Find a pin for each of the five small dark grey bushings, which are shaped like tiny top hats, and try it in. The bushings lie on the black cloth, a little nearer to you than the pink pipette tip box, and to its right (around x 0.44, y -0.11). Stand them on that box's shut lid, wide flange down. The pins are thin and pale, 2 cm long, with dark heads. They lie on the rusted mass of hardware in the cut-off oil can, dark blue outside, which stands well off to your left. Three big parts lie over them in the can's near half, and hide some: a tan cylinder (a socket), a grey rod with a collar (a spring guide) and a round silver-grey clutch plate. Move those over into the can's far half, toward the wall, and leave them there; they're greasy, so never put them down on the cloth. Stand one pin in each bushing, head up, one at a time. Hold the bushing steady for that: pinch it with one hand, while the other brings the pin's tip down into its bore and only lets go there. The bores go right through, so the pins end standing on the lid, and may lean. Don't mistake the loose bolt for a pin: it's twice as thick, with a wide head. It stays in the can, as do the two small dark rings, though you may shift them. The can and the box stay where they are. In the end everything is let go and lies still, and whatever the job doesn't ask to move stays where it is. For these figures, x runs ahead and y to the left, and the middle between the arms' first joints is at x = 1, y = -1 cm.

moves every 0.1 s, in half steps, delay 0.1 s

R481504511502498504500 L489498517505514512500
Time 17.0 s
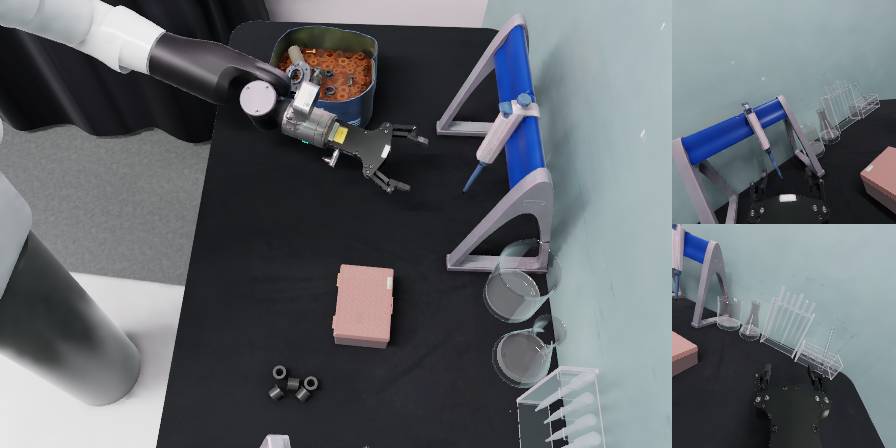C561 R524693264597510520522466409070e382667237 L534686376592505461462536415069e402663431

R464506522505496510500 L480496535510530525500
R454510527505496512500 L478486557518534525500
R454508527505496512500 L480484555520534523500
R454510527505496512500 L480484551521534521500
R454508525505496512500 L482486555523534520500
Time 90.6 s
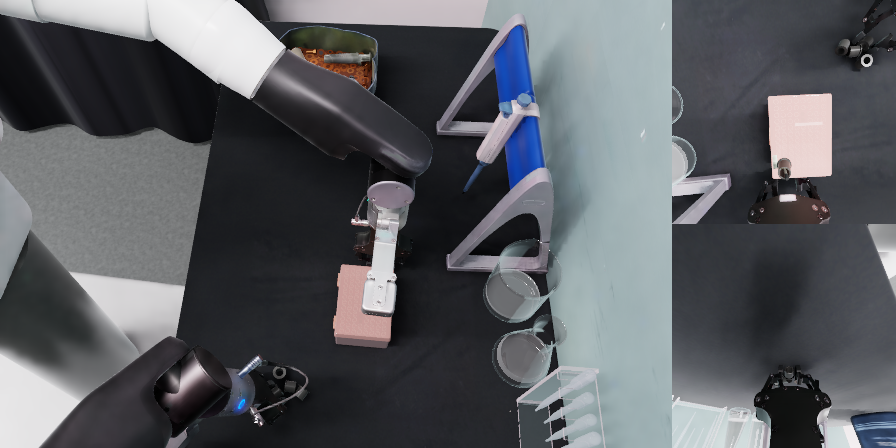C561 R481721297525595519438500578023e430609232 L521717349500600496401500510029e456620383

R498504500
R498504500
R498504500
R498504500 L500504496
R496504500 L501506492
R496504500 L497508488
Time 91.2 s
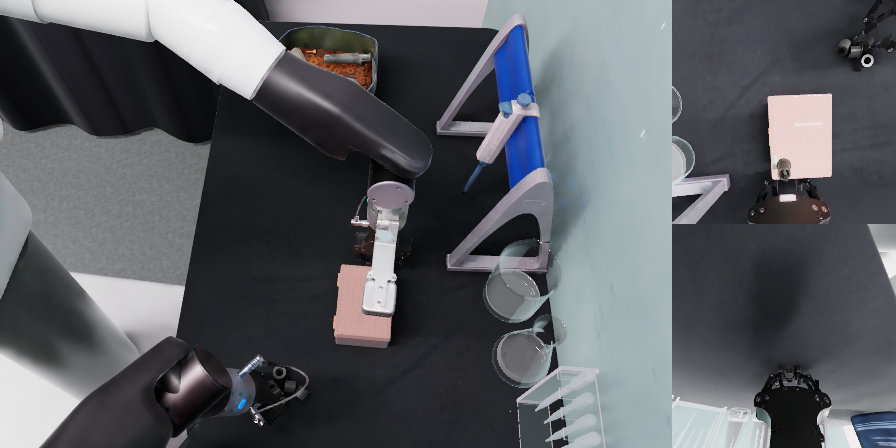C561 R481721297525595519438500578023e430609232 L521718349500600496400500510029e456620382

R498504500 L497508490
R498504500 L498508494
R496504500 L498508496
R496504500 L498508498
R498504500 L498508498
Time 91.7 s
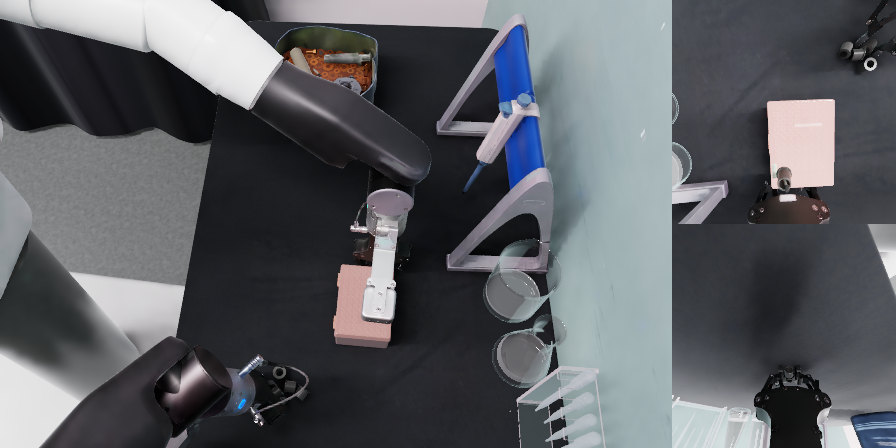C561 R481721297525595519438500578023e430609232 L521719347500600495400500509029e455622380

R498504500 L498506500
R496504500 L498506500
R496504500 L500508500
R498504500 L500508500
R498504500 L498508500
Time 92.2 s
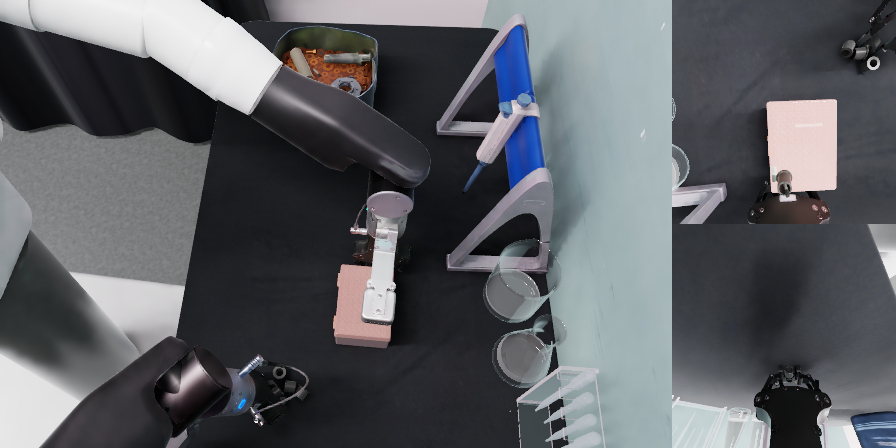C561 R481721297525595519438500578023e430609232 L521721347500600495400500509029e455623379

R496504500 L498508500
R496504500 L498510500
R498504500 L500500500
R498504500 L500500500500500500500
R496504500 L500498500
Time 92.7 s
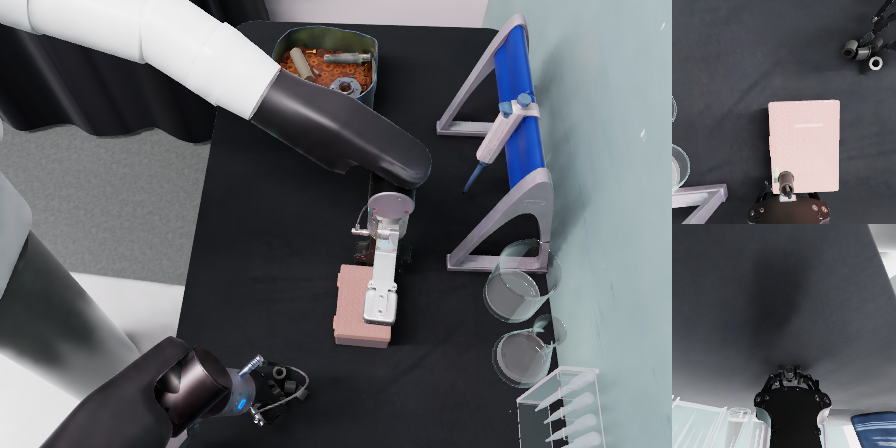C561 R481721297525595519438500578023e430609232 L521721347500600495400500509030e454624377

R496504500
R498504500
R498504500
R496504500 L498502500500500500494
R496504500 L498504500500502500494
R498504500 L498502500500502500487
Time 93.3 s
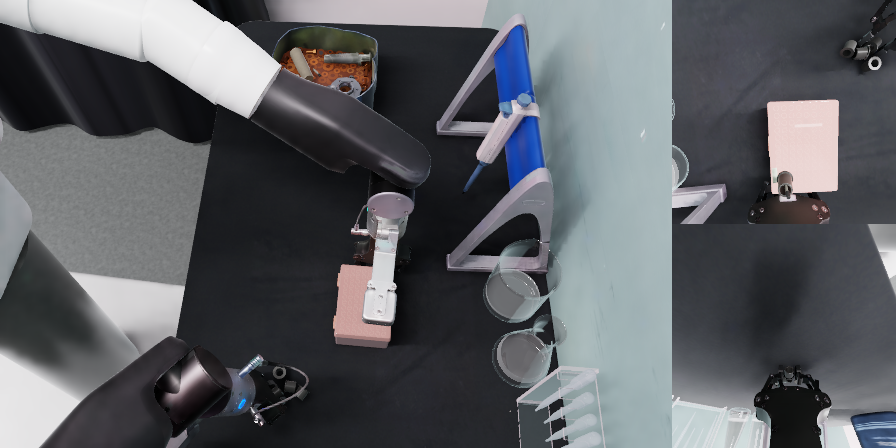C561 R481721297525595519438500578023e430609232 L521721347500600495400500509027e454624378

R498504500 L500502500502500500487
R496504500 L500502500502500500488
R496504500 L498502500500502500489
R496504500 L498502502500502500494
R498504500 L500500502500500500494
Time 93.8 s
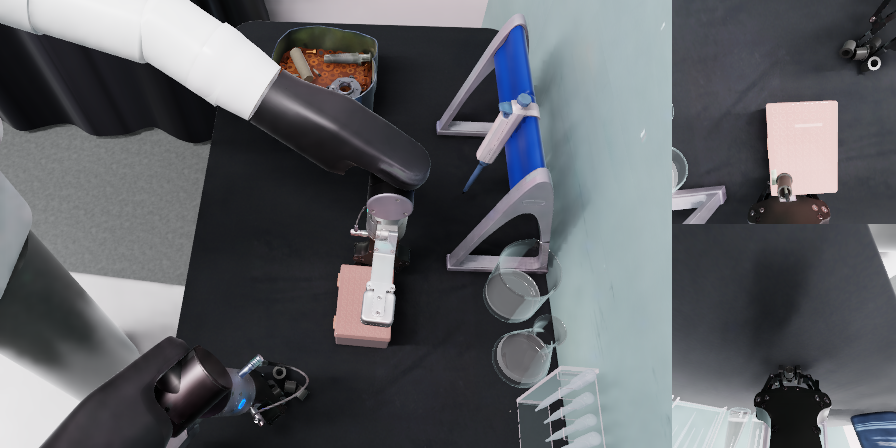C561 R481721297525595519438500578023e430609232 L521721347500600495401500510020e454624378

R498504500 L500500500500500500494
R496504500 L500500500500500500504
R496504500
R498504500
R498504500
R496504500
R496500500 L497498508
R498498500 L497494516
R498498500 L492492530500494500500
R498500498 L490490535500486500500
